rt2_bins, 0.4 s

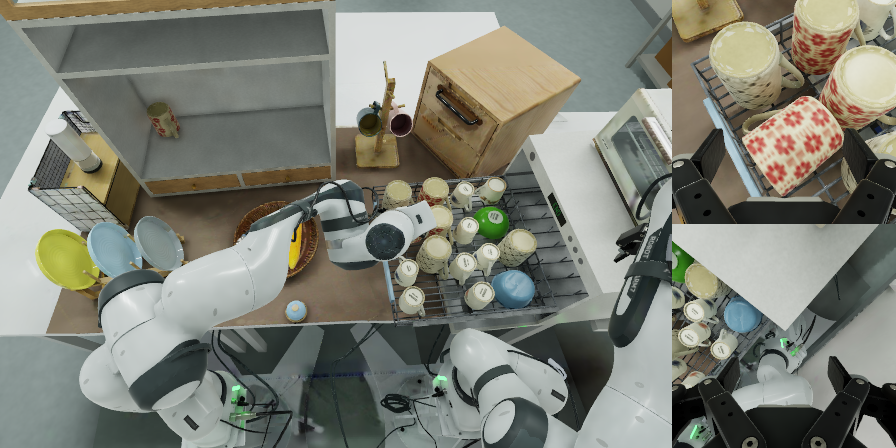R 137 -585 431, -1 0 -100, -73 -68 1, 88. L 393 -188 241, 57 -30 -76, -47 -88 -1, 88. Camera -89 18 1090, 49 -2 -87, -5 -100 0

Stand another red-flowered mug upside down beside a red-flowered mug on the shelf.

0 128 128 128 128 128 128 0 121 86 116 128 128 129 0
